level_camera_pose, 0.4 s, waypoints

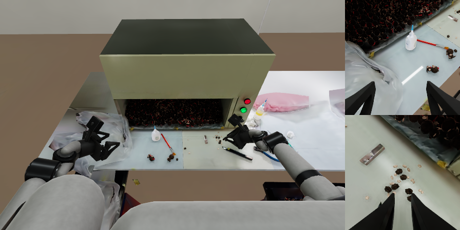R 264 670 493, -50 72 48, 69 0 72, 20. L -239 544 389, 53 53 66, 77 1 -64, 63. Base. Camera 717, 0 72 69, 100 1 0
R566668373450572548569500572020 L440636347553553566577501436063 B500500500

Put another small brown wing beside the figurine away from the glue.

R569669375450572549570500571020 L440636347553553566577502436064
